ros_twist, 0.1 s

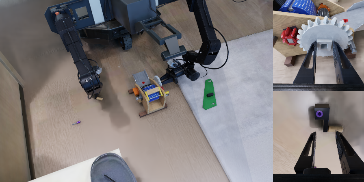R 122 -300 72, -9 7 -99, 64 77 0, 34. L 221 70 82, 5 -99 -16, -95 0 -32, 24. Camera 806 -337 1129, -47 20 -86, 39 92 0

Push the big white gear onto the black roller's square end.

right_twist: {linear: {x: 0.000, y: 0.000, z: 0.000}, angular: {x: 0.00, y: 0.00, z: 0.00}}
right_gripper: {position: 0.034}
left_twist: {linear: {x: -0.004, y: -0.011, z: -0.005}, angular: {x: 0.00, y: 0.02, z: 0.01}}
left_gripper: {position: 0.011}
